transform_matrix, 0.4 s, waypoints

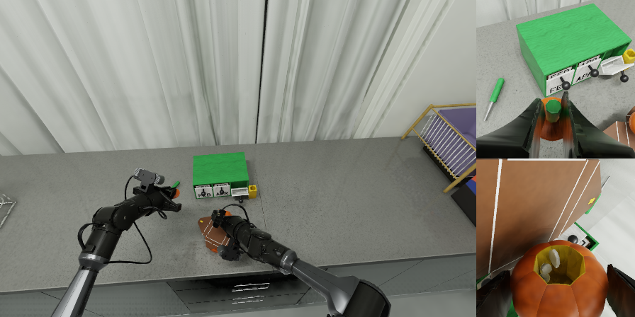R 337 -1 120, 69 45 -56, 4 75 66, 70. L 381 154 233, 73 -39 -57, -47 -88 1, 11. Camera -50 -27 854, 66 -4 -75, -7 -100 0
right matrix: -0.722 0.044 0.691 0.337 0.478 0.753 0.451 -0.001 -0.501 0.656 -0.565 0.120; gripper: 0.070
left matrix: 0.505 -0.466 0.727 0.381 -0.260 -0.885 -0.387 0.154 0.823 0.006 -0.568 0.233; gripper: 0.011

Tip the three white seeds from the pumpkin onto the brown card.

right matrix: -0.682 -0.201 0.704 0.336 0.175 0.889 0.423 0.000 -0.710 0.412 -0.571 0.120; gripper: 0.056
left matrix: 0.505 -0.466 0.727 0.381 -0.259 -0.885 -0.387 0.154 0.823 0.007 -0.567 0.233; gripper: 0.000
